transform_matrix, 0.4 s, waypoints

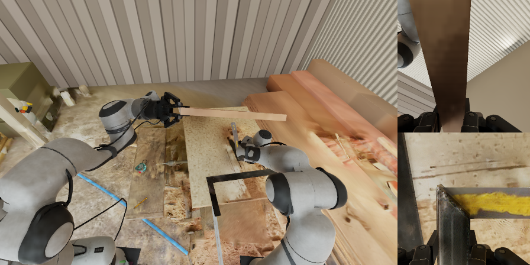R 628 -367 129, 21 3 -98, 97 11 21, 37. L 402 21 729, -32 -90 29, 64 2 77, 25. Camera -49 -44 1112, 68 2 -74, 6 -100 2
right matrix: -0.113 0.971 0.212 0.628 0.994 0.108 0.035 -0.367 0.011 0.215 -0.977 0.129; gripper: 0.037
left matrix: 0.703 0.636 -0.319 0.402 -0.431 0.024 -0.902 0.021 -0.566 0.772 0.291 0.729; gripper: 0.025

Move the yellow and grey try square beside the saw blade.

right matrix: -0.127 0.990 0.058 0.676 0.992 0.126 0.031 -0.455 0.023 0.062 -0.998 0.099; gripper: 0.000
left matrix: 0.707 0.637 -0.308 0.412 -0.451 0.071 -0.890 0.028 -0.545 0.768 0.337 0.757; gripper: 0.000
